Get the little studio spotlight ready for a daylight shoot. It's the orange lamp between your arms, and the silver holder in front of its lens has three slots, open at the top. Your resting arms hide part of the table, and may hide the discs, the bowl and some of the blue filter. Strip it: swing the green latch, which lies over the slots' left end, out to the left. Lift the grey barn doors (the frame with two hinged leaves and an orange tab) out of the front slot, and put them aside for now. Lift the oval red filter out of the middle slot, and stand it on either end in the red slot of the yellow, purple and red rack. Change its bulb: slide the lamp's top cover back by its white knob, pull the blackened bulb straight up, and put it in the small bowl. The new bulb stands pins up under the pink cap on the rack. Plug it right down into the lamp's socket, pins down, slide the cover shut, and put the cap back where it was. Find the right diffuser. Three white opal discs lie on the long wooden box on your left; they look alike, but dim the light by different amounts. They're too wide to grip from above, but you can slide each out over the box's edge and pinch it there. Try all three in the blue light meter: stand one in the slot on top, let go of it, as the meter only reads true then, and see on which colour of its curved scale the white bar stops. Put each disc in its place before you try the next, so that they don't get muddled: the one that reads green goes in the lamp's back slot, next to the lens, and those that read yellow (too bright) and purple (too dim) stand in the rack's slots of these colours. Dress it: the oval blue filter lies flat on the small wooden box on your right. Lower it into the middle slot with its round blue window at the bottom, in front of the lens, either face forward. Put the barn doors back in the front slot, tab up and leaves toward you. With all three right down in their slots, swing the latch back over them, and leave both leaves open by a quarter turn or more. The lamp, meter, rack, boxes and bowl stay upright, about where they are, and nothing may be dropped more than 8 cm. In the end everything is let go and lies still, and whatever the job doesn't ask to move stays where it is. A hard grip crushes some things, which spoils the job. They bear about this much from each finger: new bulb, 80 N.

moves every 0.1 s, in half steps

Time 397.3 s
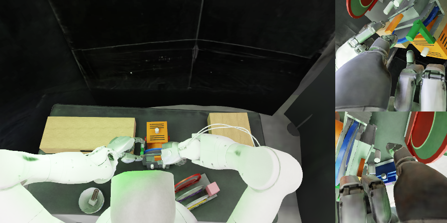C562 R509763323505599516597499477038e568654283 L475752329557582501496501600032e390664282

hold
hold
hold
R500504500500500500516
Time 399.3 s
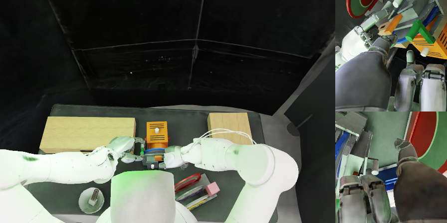C562 R512772322504599516597500477069e568659286 L475752329557582501496501600032e390664282

R516500485
R518500488
R518500488
R518500490
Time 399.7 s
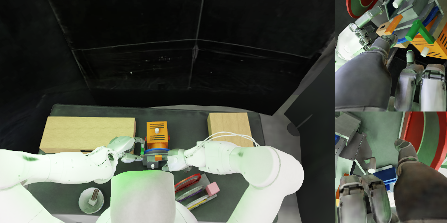C562 R516772318505599516597499477069e571657283 L475752329557582501496501600032e390664282

R521500494
R522500495
R522500498
R521500501
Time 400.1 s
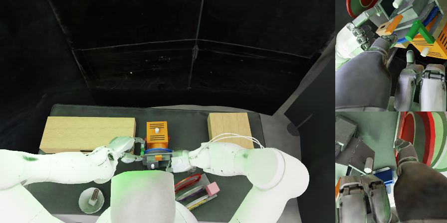C562 R520772317504599516597499477069e573657282 L475752329557582501496501600032e390664282

R523500502
R522500505
R521500506
R513498503
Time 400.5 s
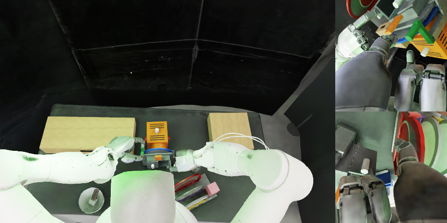C562 R524772318505599516597499477069e575657281 L475752329557582501496501600032e390664282

R509498505
R512500508
R512500508
R508488504
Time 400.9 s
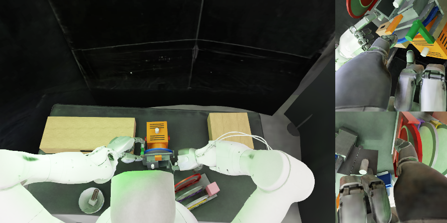C562 R526771319505599516597499477069e576657280 L475752329557582501496501600032e390664282

R505476503
R504472505
R503472503
R503480503
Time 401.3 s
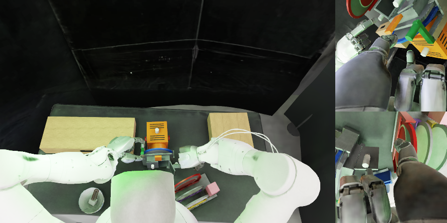C562 R527766320505599516597499477069e577654277 L475752329557582501496501600032e390664282

R503492500
hold
hold
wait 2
L502500496503504503500e503498500
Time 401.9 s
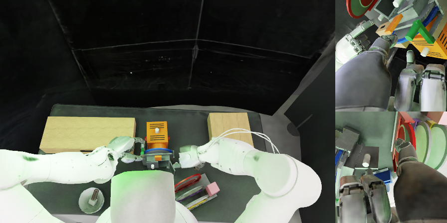C562 R527765320505599516597499477069e577653276 L475752329557582501496501600032e390664282

L508500488510518510500e507494502
L513502481518534516500e511488504
L513506474525546524500e517484505
L510508471527550530500e518480503
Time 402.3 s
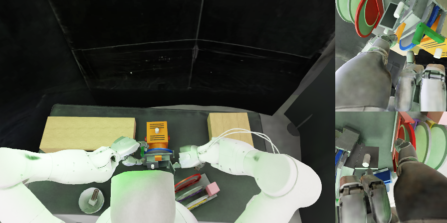C562 R527765320505599516597499477069e577653276 L478753325544590500524488596032e392661283

L503510472527550530500e518480503
L497514477526546528500e518482503
L495512484520536525500e515486503
L495508491513522516500e508492501
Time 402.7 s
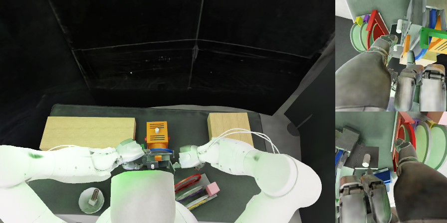C562 R527765320505599516597499477069e577653276 L477755321527596505554480582032e395658283

L497502497505508506500e503498500
hold
hold
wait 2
L500506497503504503500e504500505
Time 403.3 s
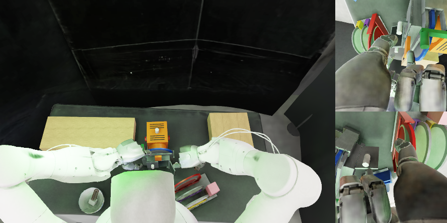C562 R527765320505599516597499477069e577653276 L477755320525597506557480580032e396658283

L498520491510514512500e513500510
L494534487517524525500e525500518
L494540487521532529500e533498522
L496538488523534528500e536500522
